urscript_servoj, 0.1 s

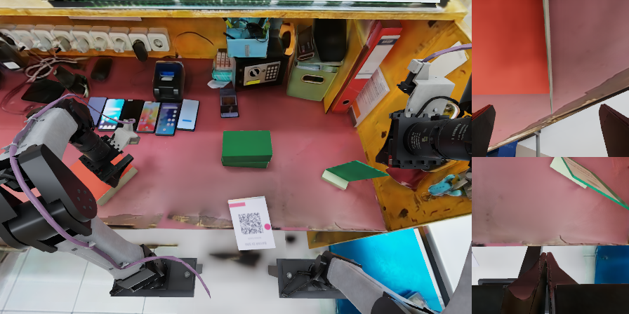R joints -20 73 97 -83 -10 -17, 231 -292 311, 53 0 -85, 0 -100 0, 0. L joints 28 109 83 -68 1 66, 269 409 86, -5 -4 -100, -60 -79 7, 79. Camera 31 12 694, 45 0 -89, 1 -100 1
servoj([-0.3479, 1.2826, 1.7000, -1.4570, -0.1822, -0.3014]) # right
rq_move(255) # right
servoj([0.4940, 1.9042, 1.4572, -1.1934, 0.0111, 1.1440]) # left
rq_move(24) # left

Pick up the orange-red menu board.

servoj([0.5124, 1.9091, 1.4337, -1.1813, 0.0363, 1.1902]) # left
